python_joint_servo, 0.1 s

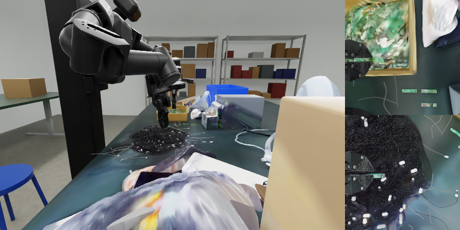R joints -26 -59 43 -124 -111 70 -44, 274 -151 71, 6 30 -95, 60 -78 -20, 8. L joints -72 64 -95 -120 149 32 72, 304 213 96, -1 0 -100, -3 -100 0, 8. Camera 352 -943 323, -5 97 -24, 100 5 0
right.servo_j([-0.451, -1.031, 0.758, -2.163, -1.936, 1.216, -0.766])
right.gripper.move(0.008)
left.servo_j([-1.256, 1.124, -1.650, -2.101, 2.599, 0.560, 1.255])
left.gripper.move(0.008)

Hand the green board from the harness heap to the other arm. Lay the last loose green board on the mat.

right.servo_j([-0.471, -1.016, 0.721, -2.216, -1.719, 1.305, -0.521])
right.gripper.move(0.002)
left.servo_j([-1.253, 1.027, -1.638, -2.068, 2.632, 0.499, 1.298])
left.gripper.move(0.003)
